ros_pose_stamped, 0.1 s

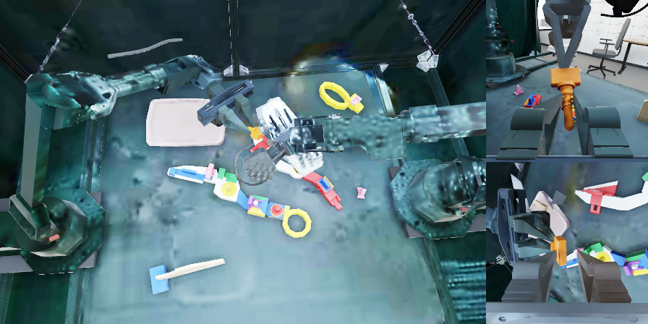R 124 -45 201, 41 40 -82, -67 -47 -57, 26. L 164 -12 172, -82 -57 -7, -57 82 8, 14. Camera -168 27 795, 37 -3 -93, -9 -100 -1
right_pose: {position: {x: 0.1237, y: -0.0448, z: 0.2007}, orientation: {x: -0.852, y: 0.428, z: -0.099, w: 0.286}}
right_gripper: {position: 0.0260}
left_pose: {position: {x: 0.1636, y: -0.0117, z: 0.1720}, orientation: {x: 0.244, y: -0.688, z: 0.177, w: 0.660}}
left_gripper: {position: 0.0136}

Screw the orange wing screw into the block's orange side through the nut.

right_pose: {position: {x: 0.1253, y: -0.0448, z: 0.1990}, orientation: {x: -0.851, y: 0.428, z: -0.100, w: 0.287}}
right_gripper: {position: 0.0281}
left_pose: {position: {x: 0.1580, y: -0.0130, z: 0.1759}, orientation: {x: 0.235, y: -0.687, z: 0.178, w: 0.664}}
left_gripper: {position: 0.0000}
